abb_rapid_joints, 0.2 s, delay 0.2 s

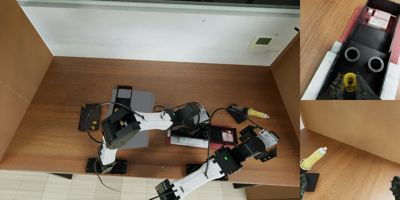R joints -61 11 22 -23 -1 0, 114 -443 247, 49 -85 -21, -86 -50 1, 93. L joints -62 108 69 -4 8 6, 218 -208 122, 22 -71 -67, -95 -31 2, 15. Camera -145 38 925, 52 1 -85, 5 -100 2
T_ROB_R: MoveAbsJ [-61.0,11.1,21.7,-23.1,-0.9,-0.2], vmax, fine, tool0;
T_ROB_R: g_MoveTo 93.1;
T_ROB_L: MoveAbsJ [-62.3,108.1,69.1,-4.2,8.1,6.0], vmax, fine, tool0;
T_ROB_L: g_MoveTo 14.6;

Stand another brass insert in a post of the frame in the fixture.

T_ROB_R: g_MoveTo 94.0;
T_ROB_L: MoveAbsJ [-64.4,113.2,70.8,1.6,4.7,4.0], vmax, fine, tool0;
T_ROB_L: g_MoveTo 0.0;
